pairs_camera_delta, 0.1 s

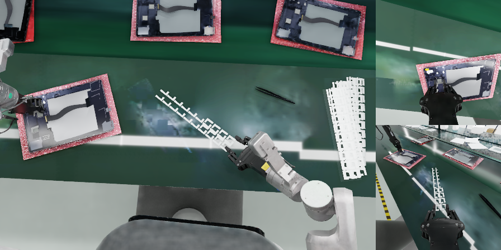R 129 57 800, -58 -42 70, 70 -70 16, 34. L -438 -43 844, -1 17 98, 98 -19 4, 20. Camera 848, 0 -22 -97

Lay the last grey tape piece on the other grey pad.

R: rotation rx=-0.1 ry=+0.0 rz=+0.1 grip=+1 | L: position x=+0 y=+0 z=+4 rotation rx=-0.1 ry=+0.0 rz=-0.1 grip=-6
